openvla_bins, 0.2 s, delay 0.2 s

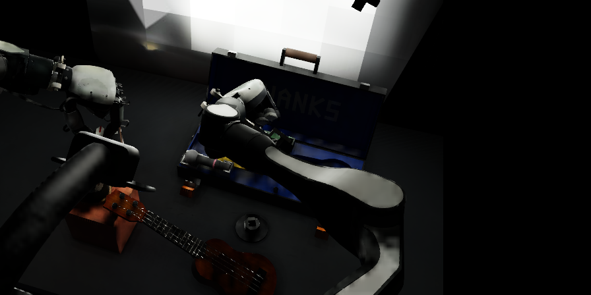R 69 -8 1086, -11 60 79, 20 -76 61, 45, tips -48 -107 67, -48 -36 73, -30 -74 2, -42 -74 -12, -52 -71 -29. L -248 -24 1130, 10 88 46, 93 -25 27, 16, tips 12 -91 76, 12 -47 77, 18 -73 14, 36 -72 6, 55 -70 -2. Camera 938, 0 -64 -77

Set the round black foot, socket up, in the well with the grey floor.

125 146 121 131 115 129 138 128 128 128 128 128 128 128 128 128 128 128 128 128 128 128 128 128 127 129 118 115 0 128 128 128 128 128 128 128 128 128 128 128 128 128 128 128
